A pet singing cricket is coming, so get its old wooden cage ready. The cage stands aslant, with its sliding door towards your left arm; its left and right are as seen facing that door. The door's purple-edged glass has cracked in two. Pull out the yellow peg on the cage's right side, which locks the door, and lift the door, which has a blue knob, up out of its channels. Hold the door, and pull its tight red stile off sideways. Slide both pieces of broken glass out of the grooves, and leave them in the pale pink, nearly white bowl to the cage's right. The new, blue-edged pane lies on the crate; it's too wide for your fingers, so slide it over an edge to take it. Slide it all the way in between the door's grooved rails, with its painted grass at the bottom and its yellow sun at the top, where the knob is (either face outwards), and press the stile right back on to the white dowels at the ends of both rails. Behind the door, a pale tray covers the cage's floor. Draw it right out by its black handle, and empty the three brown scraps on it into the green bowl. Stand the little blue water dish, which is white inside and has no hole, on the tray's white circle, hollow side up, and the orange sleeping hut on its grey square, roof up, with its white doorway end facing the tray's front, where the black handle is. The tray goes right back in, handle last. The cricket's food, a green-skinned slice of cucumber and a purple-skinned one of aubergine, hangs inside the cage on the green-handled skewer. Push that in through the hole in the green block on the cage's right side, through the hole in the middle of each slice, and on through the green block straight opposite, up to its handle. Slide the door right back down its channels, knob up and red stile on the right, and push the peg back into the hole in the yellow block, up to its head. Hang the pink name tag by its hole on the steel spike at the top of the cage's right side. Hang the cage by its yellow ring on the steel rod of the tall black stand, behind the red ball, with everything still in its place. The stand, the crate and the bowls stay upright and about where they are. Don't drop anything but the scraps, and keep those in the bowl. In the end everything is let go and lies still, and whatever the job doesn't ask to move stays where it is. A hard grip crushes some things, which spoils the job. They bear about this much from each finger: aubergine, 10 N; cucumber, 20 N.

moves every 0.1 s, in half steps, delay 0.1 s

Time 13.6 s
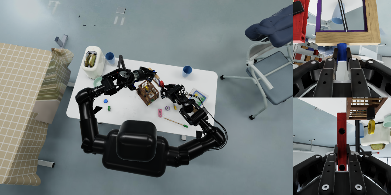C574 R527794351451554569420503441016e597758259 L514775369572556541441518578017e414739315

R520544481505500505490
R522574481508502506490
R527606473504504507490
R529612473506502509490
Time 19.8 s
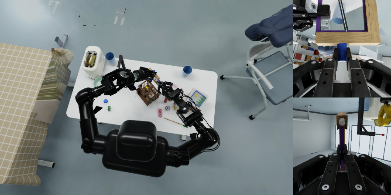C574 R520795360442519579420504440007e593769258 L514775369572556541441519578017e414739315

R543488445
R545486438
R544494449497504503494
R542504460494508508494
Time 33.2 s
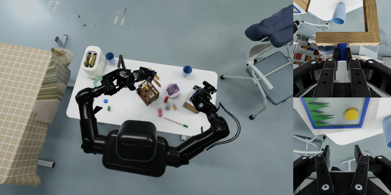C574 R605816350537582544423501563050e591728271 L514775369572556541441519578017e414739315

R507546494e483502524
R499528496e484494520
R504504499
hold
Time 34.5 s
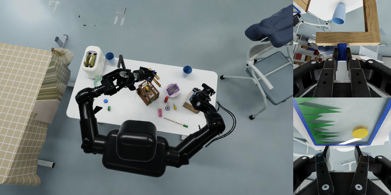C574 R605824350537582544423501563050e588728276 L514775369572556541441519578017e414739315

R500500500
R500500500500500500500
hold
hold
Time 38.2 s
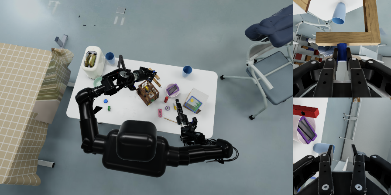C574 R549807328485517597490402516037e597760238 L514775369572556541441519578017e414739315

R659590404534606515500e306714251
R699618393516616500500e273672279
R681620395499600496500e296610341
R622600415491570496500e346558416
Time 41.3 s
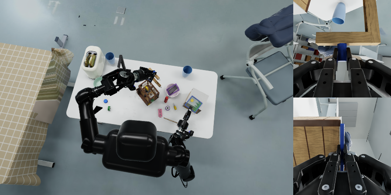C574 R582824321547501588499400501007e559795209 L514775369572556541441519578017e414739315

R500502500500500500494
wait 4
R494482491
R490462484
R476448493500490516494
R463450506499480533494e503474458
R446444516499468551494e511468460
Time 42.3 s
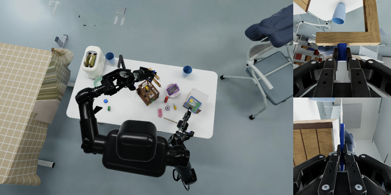C574 R576818320539509592513401505007e562792205 L514775369572556541441519578017e414739315

R445442521499464566494
R438434526501460566494
R436436527501460566494
R438436526501460566494
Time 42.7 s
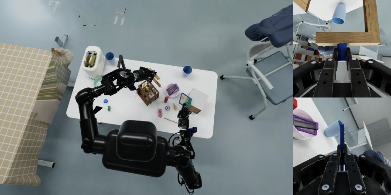C574 R563809325503525597559421518007e568786202 L514775369572556541441519578017e414739315

R441434530501460566494
R441434530501462566494
R443440529499462566494
R443444529499462566494
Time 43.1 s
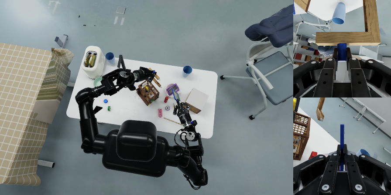C574 R549798330462518591582461542007e576786209 L514775369572556541441519578017e414739315

R446444531498462564494
R455458529499470549494
R463470529500480535494e527498555
R470488529500490518494e529490545
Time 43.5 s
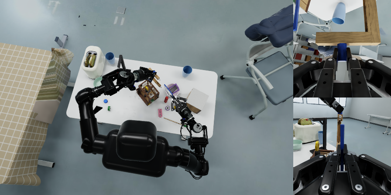C574 R539789335440499580580495560007e580788221 L514775369572556541441519578017e414739315

R476502530
R488500517
R495496507
hold
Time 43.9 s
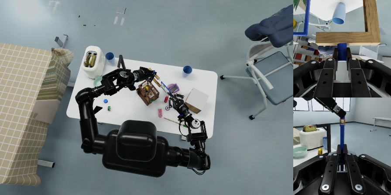C574 R536789339438499579579495562007e582788226 L514775369572556541441519578017e414739315

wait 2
R497500505500498500494
R492500508
R490500510500496500494
R491500512e519484520
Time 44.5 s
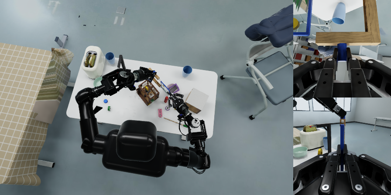C574 R535789340437499578578495563007e583788228 L514775369572556541441519578017e414739315

R491500512e523482519
R492502510
R492502510
R492502512
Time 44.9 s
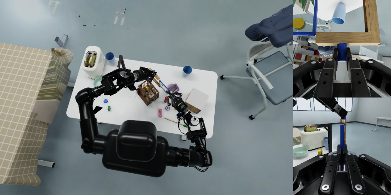C574 R533790343436499577577495563007e585786232 L514775369572556541441519578017e414739315

R491500512e508494517
R492500512e510490518
R495500507
hold
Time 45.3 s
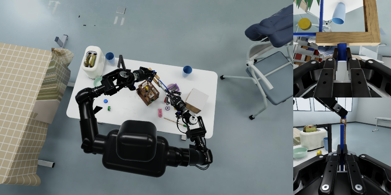C574 R532790344436499577577495563007e585786234 L514775369572556541441519578017e414739315

hold
hold
R489504517
R477508532
R471508542
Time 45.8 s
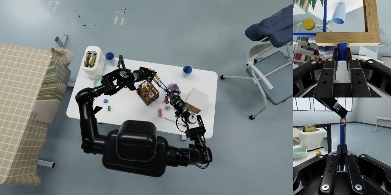C574 R529791349437499577577495563007e584788238 L514775369572556541441519578017e414739315

R469508542
R469508542
R467508542
R470508540
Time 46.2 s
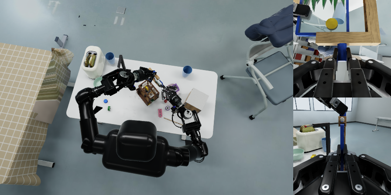C574 R523793356437499577577495563007e580790246 L514775369572556541441519578017e414739315

R473506535
R483504522
R489502513
R495500505502500502524
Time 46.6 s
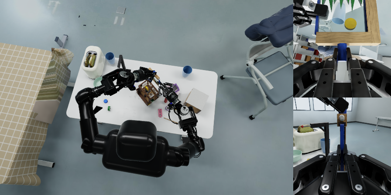C574 R519794361437499577577495563007e577791251 L514775369572556541441519578017e414739315

R498498502502500502524e508494506
R498500500500500500518e509492504
hold
hold
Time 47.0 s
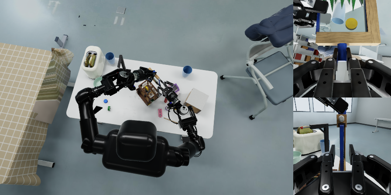C574 R519794362437498578578495563029e578791251 L514775369572556541441519578017e414739315

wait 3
R516502480
R534502459
R545510453499502494500
R545514455498504490500
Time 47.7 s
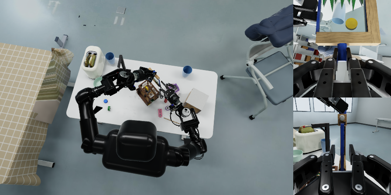C574 R525795354437499578578494563029e582788244 L514775369572556541441519578017e414739315

R549536464498512466509
R553556473497520441509
R554558475500516430505
R551556474505510425500
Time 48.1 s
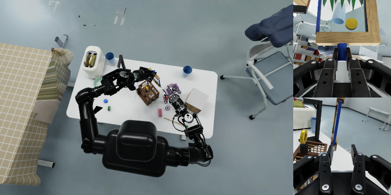C574 R537805349452523585574459553038e589782237 L514775369572556541441519578017e414739315

R550552474511504424500
R543546472513498423500
R537544475513492423500
R532542476514488425500
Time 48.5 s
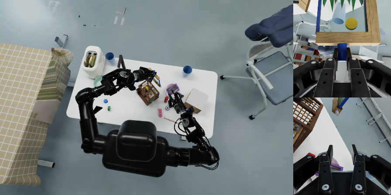C574 R545814345467537587542424548038e593776235 L514775369572556541441519578017e414739315

R526538480514482427500
R522536481514478427500
R521534483516474427500
R519536483514472427500
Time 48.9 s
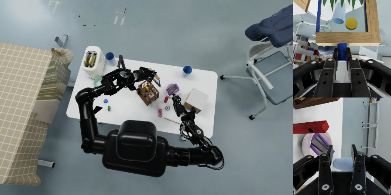C574 R550822340475542587480410538038e596771236 L514775369572556541441519578017e414739315

R517536486515472429500
R513534487515470431500
R510534490515466431500
R508534490517464432500
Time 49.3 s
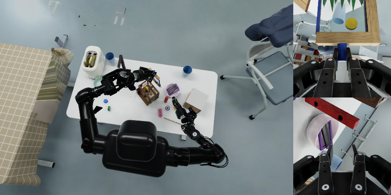C574 R552829338477543587430431516038e598768239 L514775369572556541441519578017e414739315

R503534493520462436500
R496534493520460436500
R485532495524456441500
R477530497525452447500
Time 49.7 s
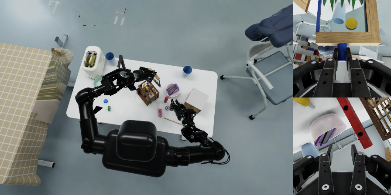C574 R550834337470541586408465484038e597768243 L514775369572556541441519578017e414739315

R470532493524448453500
R465530492524446460500
R472524494516458472500e489518513
R481516496512472483500e491516506
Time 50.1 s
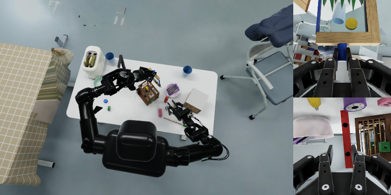C574 R543840335450538578415497447038e596769247 L514775369572556541441519578017e414739315

R493510497506488492500
R500508498
hold
hold
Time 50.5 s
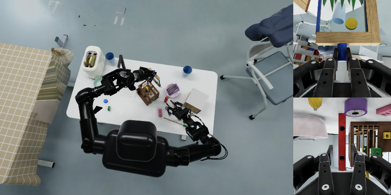C574 R542841335448538576418502443038e594772249 L514775369572556541441519578017e414739315

hold
R489508515500490500500
R480514529500480500500
R481512535500488500500
R484510530
R485508516
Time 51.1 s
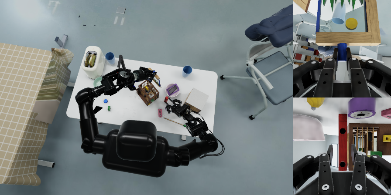C574 R538843340441538571423502436038e592774253 L514775369572556541441519578017e414739315

R492506510
R499504504500502498483
R500502502500500500483
R498500498500500500476
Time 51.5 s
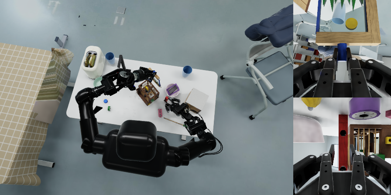C574 R537844341441538571423502436023e591775255 L514775369572556541441519578017e414739315

R500500500500502500484
R500500498500500500491e498506492
R502502500500500500491e498506492
R502502500498500500491
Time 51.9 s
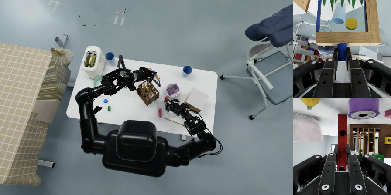C574 R537844341441538572423502436017e590776254 L514775369572556541441519578017e414739315

R500500500
hold
hold
R500474500
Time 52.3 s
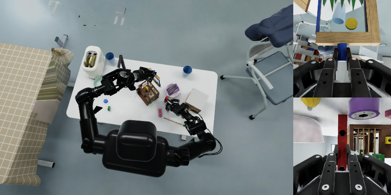C574 R537843341441539571423501436017e592773254 L514775369572556541441519578017e414739315

R500446500
R494414512499502496490
R488398517496504493490
R482386519496502493490
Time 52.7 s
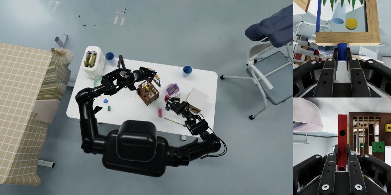C574 R536827343444544571422502437017e596765253 L514775369572556541441519578017e414739315

R482386519496502491490
R480384521495502489490
R478384521496502491490
R480388521496502491490
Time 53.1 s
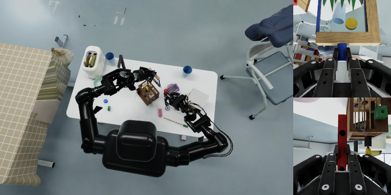C574 R532808346449551569421503439017e599755254 L514775369572556541441519578017e414739315

R482394519496502491490
R480424521501500494490
R479452525501500496490
R477484526
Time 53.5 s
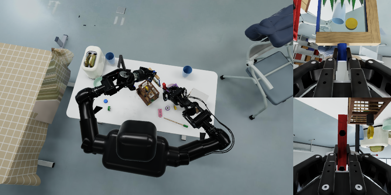C574 R528794350452556568420505440016e599750259 L514775369572556541441519578017e414739315

R477492532
R488502519
R497500507
hold
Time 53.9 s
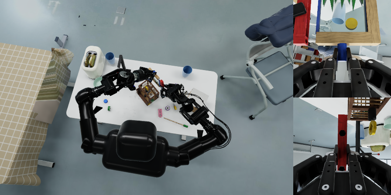C574 R526794353452555568420505440016e597751263 L514775369572556541441519578017e414739315

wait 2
R495500505502498502490
R492502508
R492506508502500502490
R492504510
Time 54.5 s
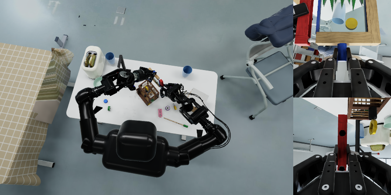C574 R524794354451554569421506439016e596752264 L514775369572556541441519578017e414739315

R494506510
R494504512
R492502512
R492502512
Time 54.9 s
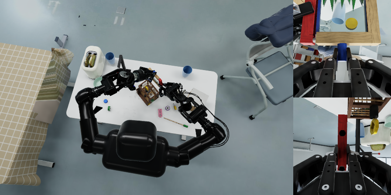C574 R523794356451554569421506440016e595753266 L514775369572556541440518578017e414739315

R492502512
R492502512 L503500495
R495500507 L505500495
R497498505
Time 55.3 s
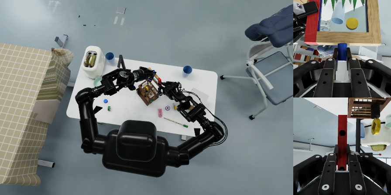C574 R522795358451554569420506440016e594753267 L513775370571556542440518578017e413739315

L503500497
L503500495
L503500495
L503500495
L503500495
L503500495
R498498502502500500522 L503500495
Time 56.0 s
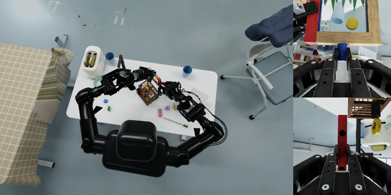C574 R522795358452554569420506440016e594754268 L513775370571556542440518578017e414739315

R498498502502500500522 L503500495
R500498500500500500517
L497500507e502476498
R509490488 L497500505e502470498
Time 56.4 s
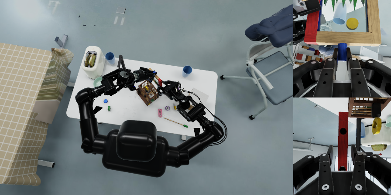C574 R522795358452554569420506440038e595753266 L514776369572556540441519578017e414738315

R519482475 L495494507
R523476468 L498496502
R525476464
R522480470 L484486483
